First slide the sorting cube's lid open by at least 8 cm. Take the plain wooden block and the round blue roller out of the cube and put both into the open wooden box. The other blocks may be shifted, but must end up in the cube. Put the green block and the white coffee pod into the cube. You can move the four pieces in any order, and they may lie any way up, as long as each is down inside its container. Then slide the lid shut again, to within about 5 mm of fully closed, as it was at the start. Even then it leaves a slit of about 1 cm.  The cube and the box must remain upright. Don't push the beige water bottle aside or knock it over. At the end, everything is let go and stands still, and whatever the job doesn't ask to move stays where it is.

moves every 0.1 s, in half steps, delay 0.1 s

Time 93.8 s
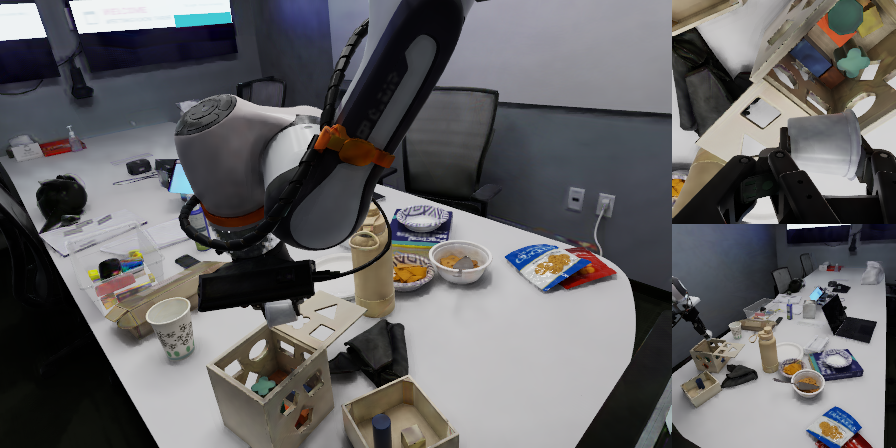C525 R470600382504595530400505497044e562469345

R457508483507494501490
R460508481507494501490
R463510482507494501490
R463510482504494500490
R464510484504494500490
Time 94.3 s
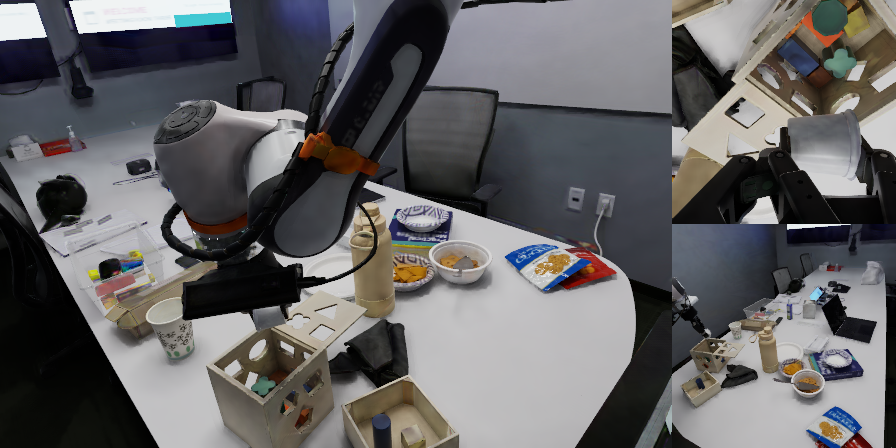C525 R466600381504595532400506496044e559470345

R469508486504496500490
R474508486504496500490
R479508488
R482508489
R483506488
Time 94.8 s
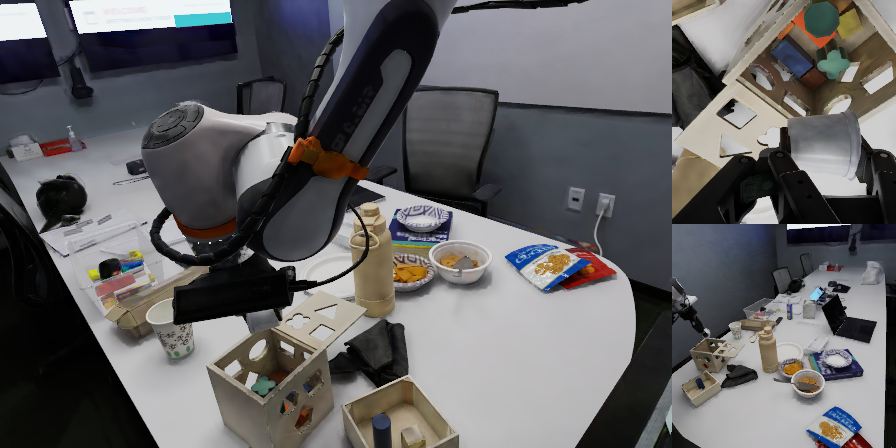C525 R463600380504595532400506496044e558472345

R483506488
R486506489
R490506492
R495504498
hold
